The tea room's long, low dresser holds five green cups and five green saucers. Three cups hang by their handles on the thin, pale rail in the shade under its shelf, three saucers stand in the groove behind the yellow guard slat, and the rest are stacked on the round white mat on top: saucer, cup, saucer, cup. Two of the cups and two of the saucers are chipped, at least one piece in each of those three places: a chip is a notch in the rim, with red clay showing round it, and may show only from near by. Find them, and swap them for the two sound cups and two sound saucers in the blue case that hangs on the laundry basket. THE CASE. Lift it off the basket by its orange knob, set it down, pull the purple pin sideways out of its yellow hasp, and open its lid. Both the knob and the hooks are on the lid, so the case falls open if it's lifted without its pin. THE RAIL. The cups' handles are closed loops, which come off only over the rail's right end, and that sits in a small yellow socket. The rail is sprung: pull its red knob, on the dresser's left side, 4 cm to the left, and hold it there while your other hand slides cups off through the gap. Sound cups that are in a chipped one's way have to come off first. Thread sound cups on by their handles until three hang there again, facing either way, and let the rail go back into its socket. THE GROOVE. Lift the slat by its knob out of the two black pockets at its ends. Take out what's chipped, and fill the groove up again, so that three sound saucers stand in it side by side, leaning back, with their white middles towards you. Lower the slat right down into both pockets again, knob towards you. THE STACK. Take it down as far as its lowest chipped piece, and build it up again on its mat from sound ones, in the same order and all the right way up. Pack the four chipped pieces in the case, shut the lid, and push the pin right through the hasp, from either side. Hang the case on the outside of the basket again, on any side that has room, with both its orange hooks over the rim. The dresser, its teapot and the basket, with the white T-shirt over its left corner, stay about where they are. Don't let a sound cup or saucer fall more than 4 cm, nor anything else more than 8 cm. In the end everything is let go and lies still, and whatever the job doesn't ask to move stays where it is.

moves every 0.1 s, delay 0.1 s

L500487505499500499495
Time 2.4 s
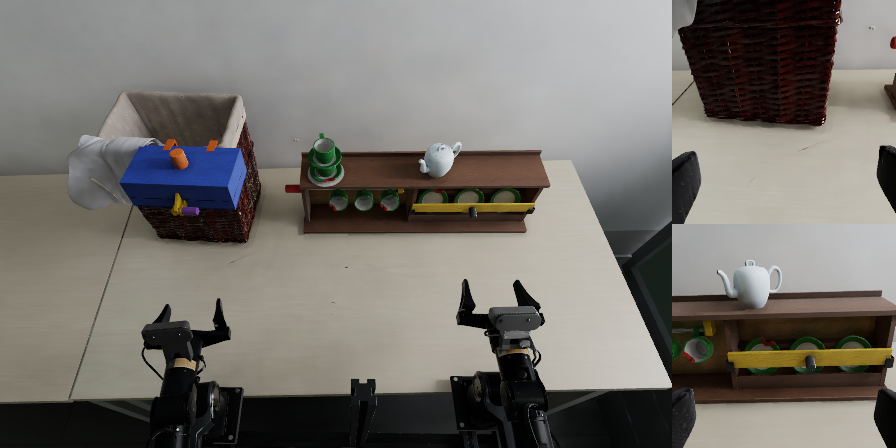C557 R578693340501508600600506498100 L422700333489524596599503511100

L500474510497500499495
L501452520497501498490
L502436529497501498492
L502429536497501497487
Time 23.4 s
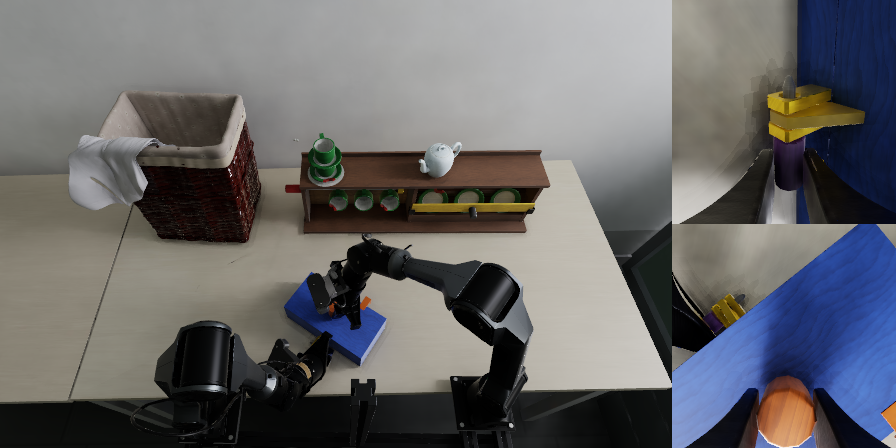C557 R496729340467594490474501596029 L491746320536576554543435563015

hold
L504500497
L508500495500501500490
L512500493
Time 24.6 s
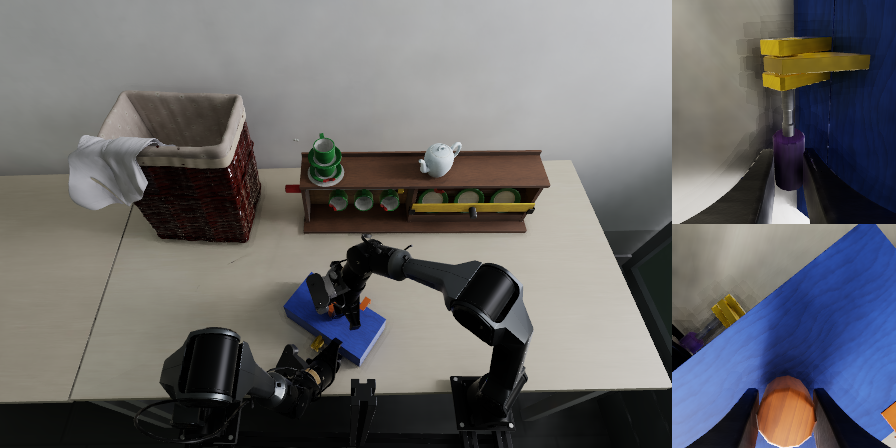C557 R496729340467594490475501597029 L496747317536576554544435561015

L503499498
L502499499
hold
hold
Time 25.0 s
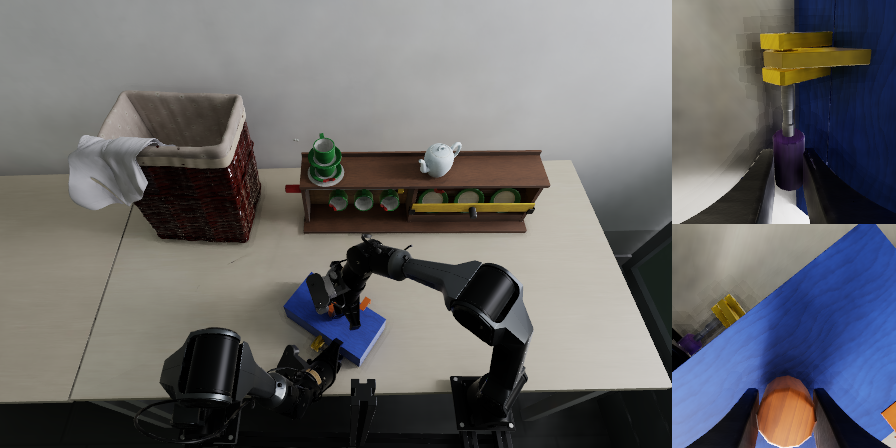C557 R496729340467594490475501597029 L497747316536576554544435562015

hold
L508499494
L516498488
L509492489500507502490
L497487494500514505490
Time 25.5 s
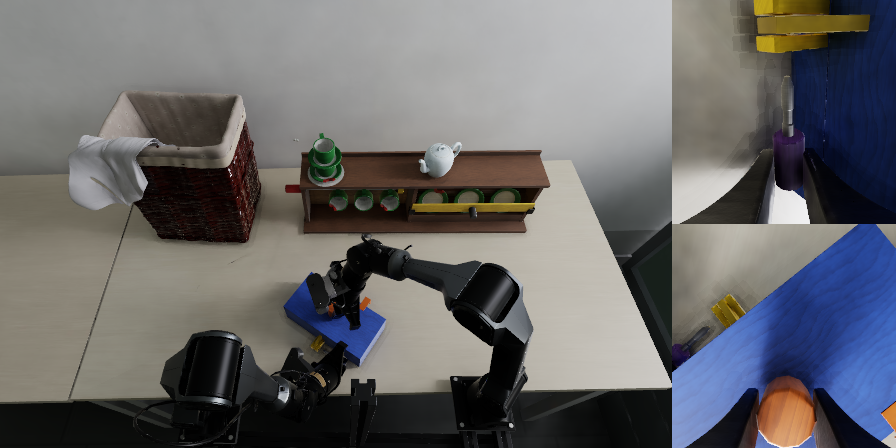C557 R496729340467594490475501597029 L500746314537576553544435562015

L481480498500524507490
L470477500501531509490
L462482502503537512490
L458489503504540514490
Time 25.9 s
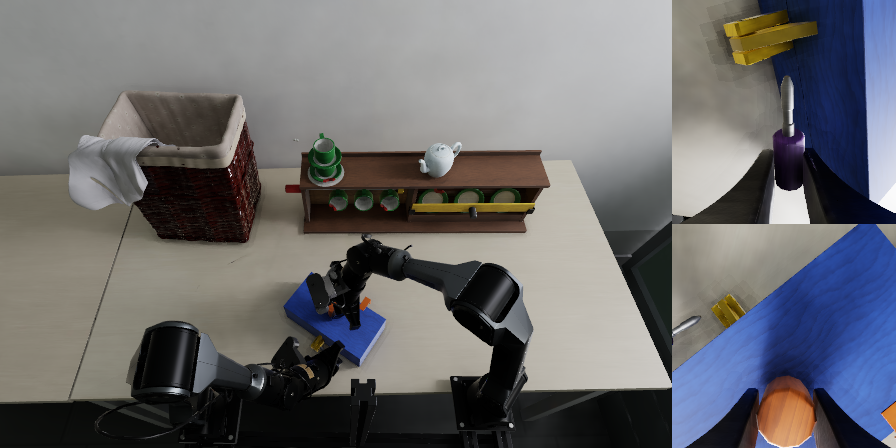C557 R496729340467594490475501597029 L495739313544579542562439549015

L455498506504542518490
L452504508504543521490
L450508511503543523490
L448510512502542525490
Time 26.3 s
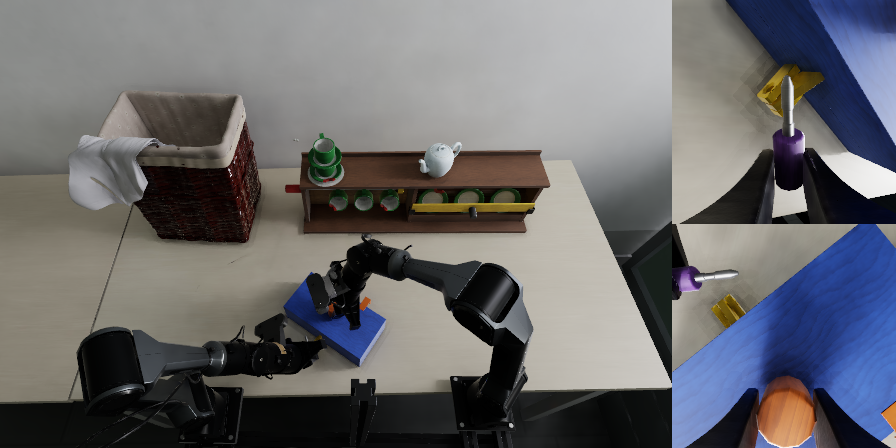C557 R496729340467594490475501597029 L481738316544587524587452515015

L449507517501541525490
L449505522500540524490
L448505527498540524490
L449504529497539524490
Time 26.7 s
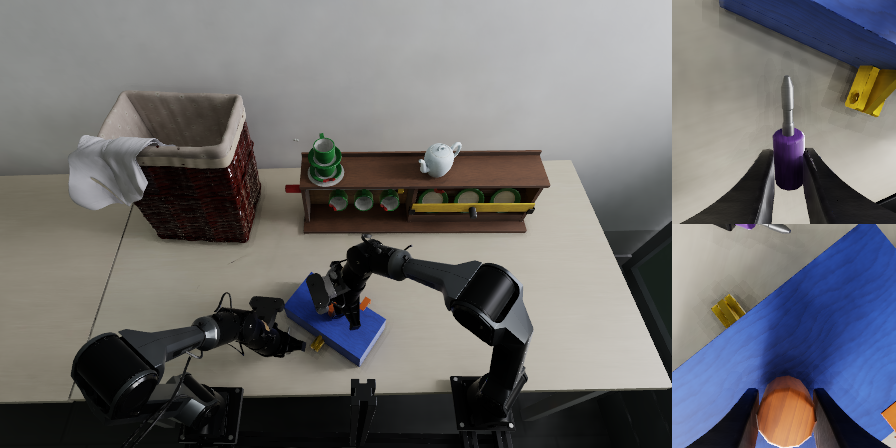C557 R496729340467594490475501597029 L465739322527596508593476473015

L454503535496539522490
L458503540495538521490
L465504546495538519490
L471506548494537518490
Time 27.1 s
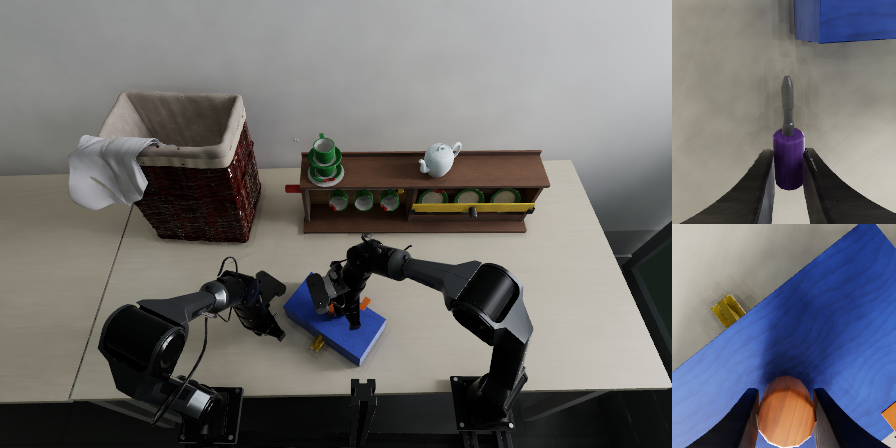C557 R496729340467594490475501597029 L452740335505600497576494436015

L477507545495532515490
L481507540495528513490
L485509525496518509490
L489510514497511506490
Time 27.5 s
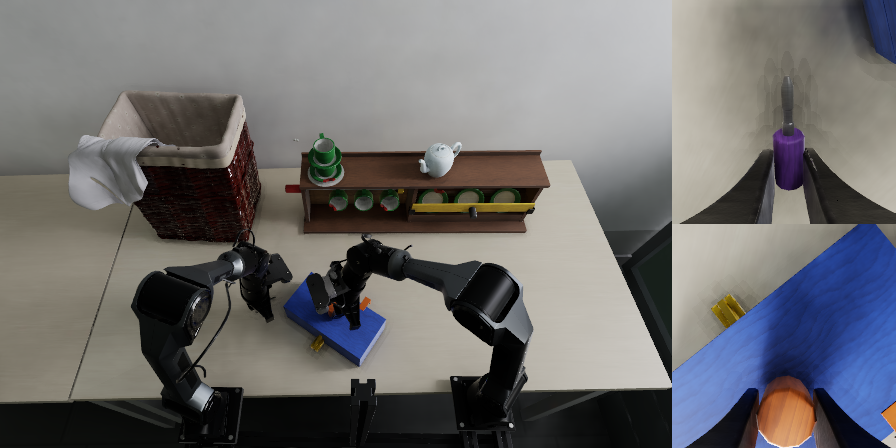C557 R496729340467594490475501597029 L446743349489599493549500413015

L491511505498505504490
L494511503499502503490
L496511503
L497510503
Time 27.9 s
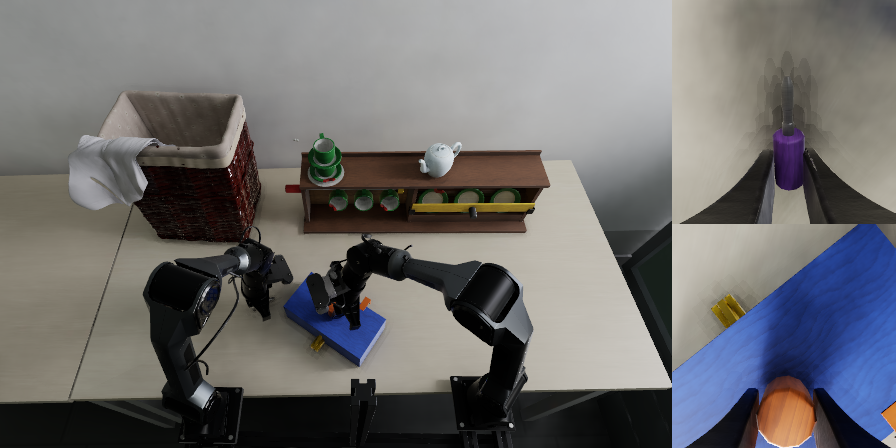C557 R496729340467594490475501597029 L444746351484598490543498410015

L497507503
L497504502
L497502501
L496502500
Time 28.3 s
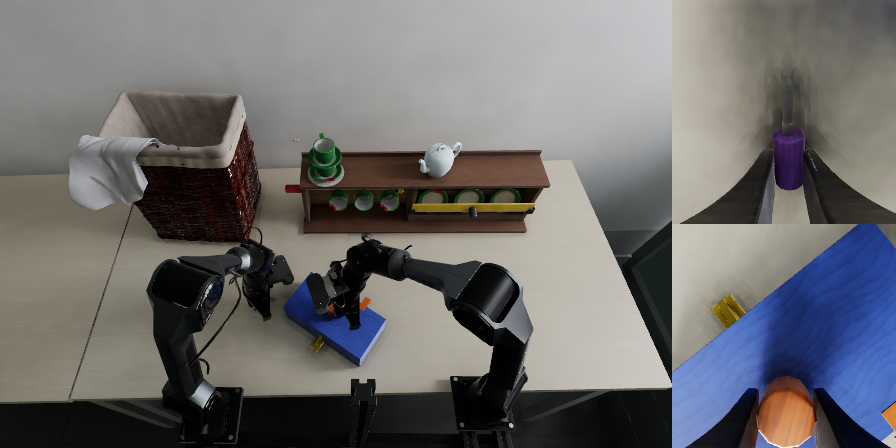C557 R496729340467594490475501597029 L445748352484598492542499409015

L496502500
L496502500
L497502499
L497502499
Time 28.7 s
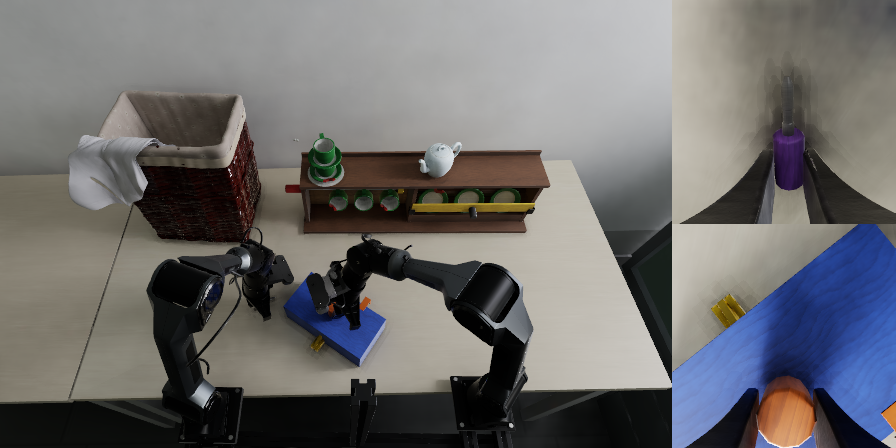C557 R496729340467594490475501597029 L444748352484598492542499409015

L498502498
L498501498
L498501498
L498501498
L498501498
L498501498
L498501498
L498501498
L498501498
R500500500500500500524 L498501498499500500517
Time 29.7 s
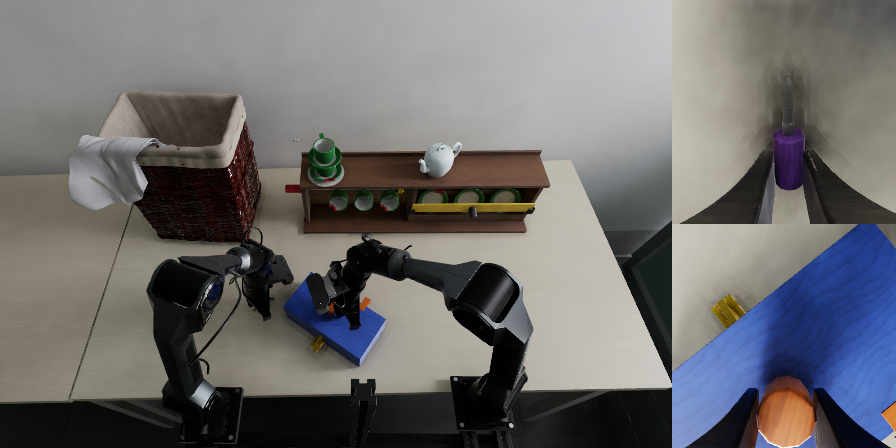C557 R496729340466594490475501597029 L444748352483598492543500410015

R500500500500500500524 L498501498499500500517
R500498501501500500514 L499500499500500500512
R498494502 L503497503
R498494502 L503497504
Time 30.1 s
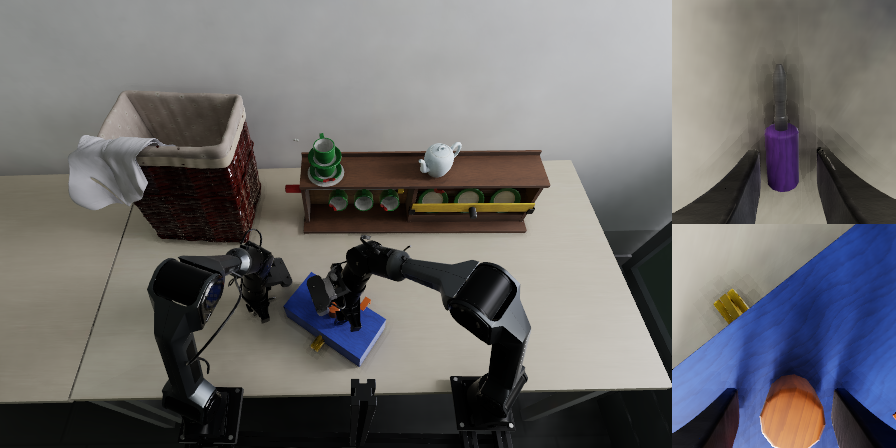C557 R497731340468594488474503597051 L443749351483598490543499410031

R498494503 L503497504
R499494503 L503497504
R503484505 L506484505
R508473506 L508471505
